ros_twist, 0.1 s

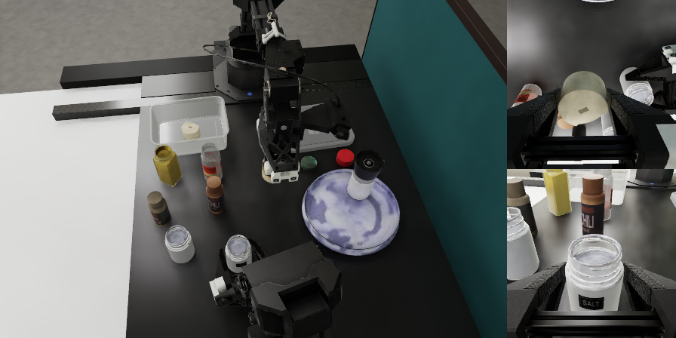R -88 -109 49, -24 96 -12, 97 24 1, 58. L 0 -12 183, -1 0 -100, 1 -100 0, 46. Camera -98 -466 815, 7 59 -81, 99 -12 0

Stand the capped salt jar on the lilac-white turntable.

right_twist: {linear: {x: 0.000, y: 0.000, z: 0.000}, angular: {x: 0.00, y: 0.00, z: 0.00}}
right_gripper: {position: 0.055}
left_twist: {linear: {x: 0.000, y: 0.000, z: 0.000}, angular: {x: 0.00, y: 0.00, z: 0.00}}
left_gripper: {position: 0.001}
